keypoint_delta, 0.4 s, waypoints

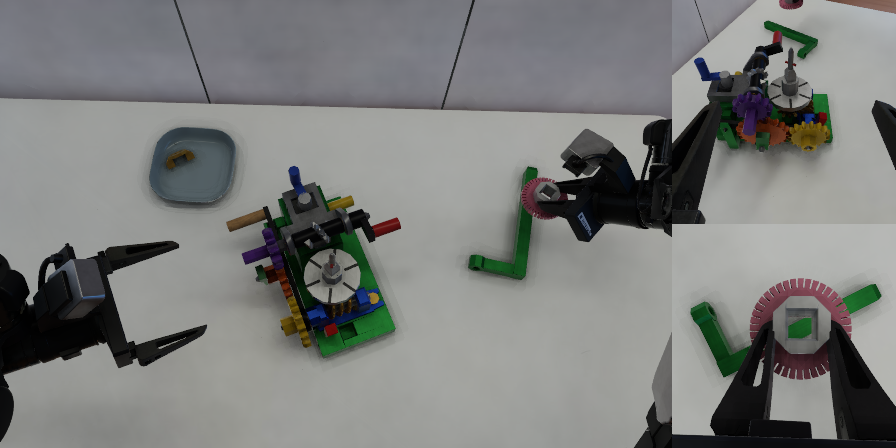R 302 777 356, -51 75 42, 65 3 76, 32. L -167 631 181, 89 22 39, 39 1 -92, 97. Camera 894, 0 93 38, 100 0 0

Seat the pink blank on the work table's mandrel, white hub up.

R350428446508499519507496508 L500500500502500496498500504
